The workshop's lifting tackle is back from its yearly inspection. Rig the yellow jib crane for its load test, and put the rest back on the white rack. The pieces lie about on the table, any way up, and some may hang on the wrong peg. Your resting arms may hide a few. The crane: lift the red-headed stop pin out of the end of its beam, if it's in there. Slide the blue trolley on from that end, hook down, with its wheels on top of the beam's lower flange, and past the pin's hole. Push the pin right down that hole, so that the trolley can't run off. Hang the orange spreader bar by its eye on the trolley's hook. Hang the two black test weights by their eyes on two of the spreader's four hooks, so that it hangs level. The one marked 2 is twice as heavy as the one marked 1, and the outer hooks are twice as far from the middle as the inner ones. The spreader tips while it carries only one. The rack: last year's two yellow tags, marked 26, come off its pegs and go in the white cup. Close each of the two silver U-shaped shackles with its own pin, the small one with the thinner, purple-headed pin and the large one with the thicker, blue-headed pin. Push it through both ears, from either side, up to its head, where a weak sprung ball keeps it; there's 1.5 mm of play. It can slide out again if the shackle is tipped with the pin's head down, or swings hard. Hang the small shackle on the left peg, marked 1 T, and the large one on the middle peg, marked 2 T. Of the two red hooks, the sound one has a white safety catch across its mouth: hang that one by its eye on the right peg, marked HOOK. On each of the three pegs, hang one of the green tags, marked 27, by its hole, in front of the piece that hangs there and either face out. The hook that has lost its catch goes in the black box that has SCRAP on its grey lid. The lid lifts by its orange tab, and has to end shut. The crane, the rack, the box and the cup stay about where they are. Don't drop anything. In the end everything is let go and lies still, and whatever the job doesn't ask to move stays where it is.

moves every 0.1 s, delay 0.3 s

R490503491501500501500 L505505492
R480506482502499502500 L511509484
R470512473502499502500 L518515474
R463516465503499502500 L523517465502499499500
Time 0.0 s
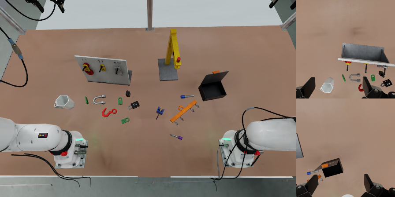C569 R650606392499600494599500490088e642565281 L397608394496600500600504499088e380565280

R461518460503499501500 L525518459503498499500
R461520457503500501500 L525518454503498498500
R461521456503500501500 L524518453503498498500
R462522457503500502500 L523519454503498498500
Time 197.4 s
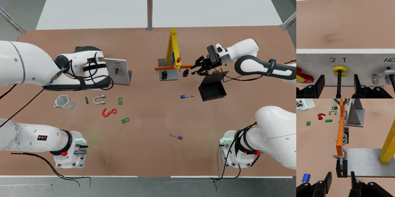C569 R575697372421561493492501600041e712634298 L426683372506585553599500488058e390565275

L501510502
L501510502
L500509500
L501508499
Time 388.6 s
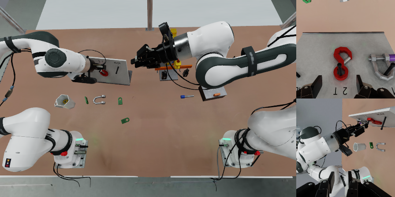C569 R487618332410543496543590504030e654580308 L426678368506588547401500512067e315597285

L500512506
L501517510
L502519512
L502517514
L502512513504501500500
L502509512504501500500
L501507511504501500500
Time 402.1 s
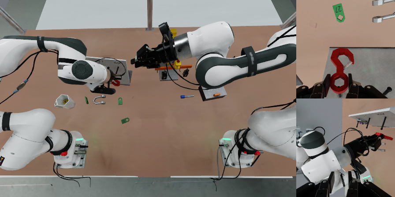C569 R487618332410543496543590504030e654580308 L450684354506590542401501512037e335586299

L500500503
hold
hold
hold
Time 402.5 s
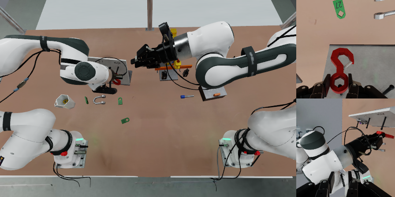C569 R487618332410543496543590504030e654580308 L452684355505589545401500511037e337584299

L500500504
L501500507
L501501511
L502502514
L503503516
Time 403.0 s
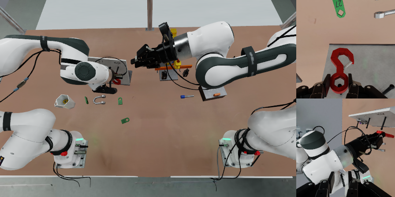C569 R487618331410543496543590504030e654580308 L451684356505589545401500511037e338584299

L503503517
L503503517
L503503517
L503503518501503502490
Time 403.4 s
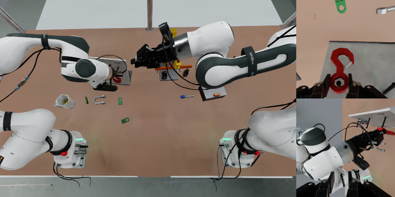C569 R487618331410543496543590504030e654580308 L452685360506589545400502510037e339584300

L502503518501503502490
L502502513500503502490
L502502511
L502502510
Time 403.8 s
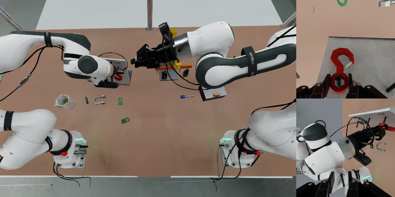C569 R487618331410543496543590504030e654580308 L453686365506589546400502509037e341584302

L501502510
L501501508
L501503506
L501505504
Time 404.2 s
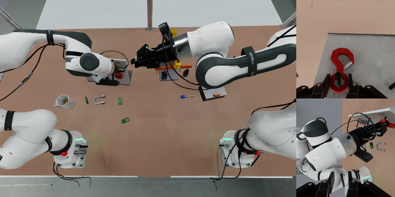C569 R487618331410543496543590504030e654580308 L453686368506589545400501510037e342584303

L501506503
L500507502
L500504501
L500502501
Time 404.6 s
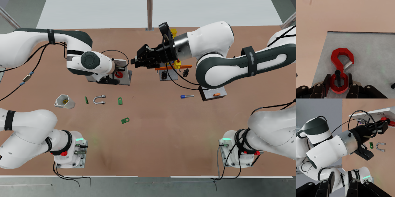C569 R487618331410543496543590504030e654580308 L453688370506589545401501510037e343584305

hold
hold
L500501500500501501514
L500501500500501501511
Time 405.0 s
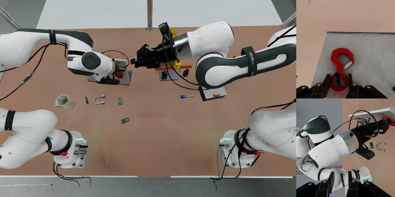C569 R487618331410543496543590504030e654580308 L453688371506589545401501510037e344584305

L500501500500501501511
L500500500500501500508
hold
hold
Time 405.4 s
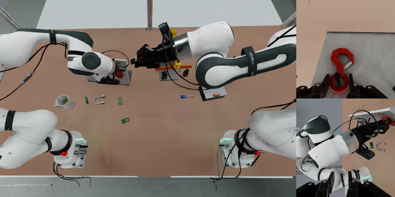C569 R487618331410543496543590504030e654580308 L453688371506589545401501510044e344584305

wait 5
L498489493
L498477487
L497470483
L494471479
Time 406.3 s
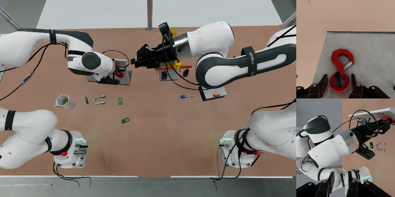C569 R487618332410543496543590504030e654580308 L454688371506589545401501511048e344584305

L492479479497499501500
L491487480496499501500
L492494483495499501500
L493499484495499500500
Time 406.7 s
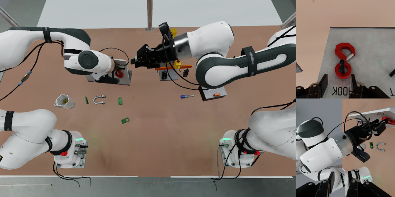C569 R487618332410543496543590504030e654580308 L455679369507587549401501512048e342583301

L494501486495499500500
L494501486495499500500
L494501486495499500500
L494501487495499500500
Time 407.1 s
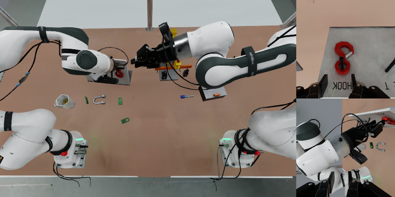C569 R487618332410543496543590504030e654580308 L454677368506587549401500512048e341582299

L494501487495499500500
L494500487495499500500
L494500487495499500500
L494500487495499500500
L494500487495499499500
L494500487495499499500
L496500488496499499500
L497500489496499499500
L497500489496499499500
L497500490496499499500
L498500490496500499500
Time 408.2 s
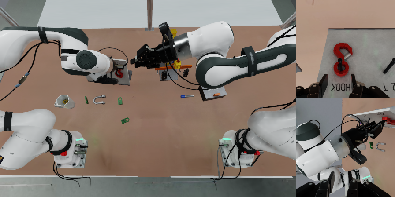C569 R487618332410543496543590504030e654580308 L453677368505587549401499512048e341582299

L498500490496500499500
L498500490496500499500
L498500490496499499500
L498500490496499499500
L498500492497500498500
L499500493497500498500
L498500493497500499500
L498500494
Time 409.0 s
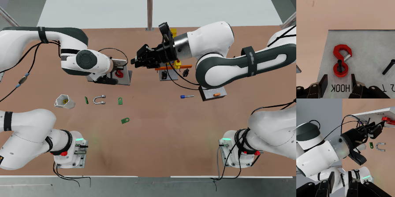C569 R487618332410543496543590504030e654580308 L453677367505588548401499511048e341582299

L498500494
L499500494
L499500494
L499500494
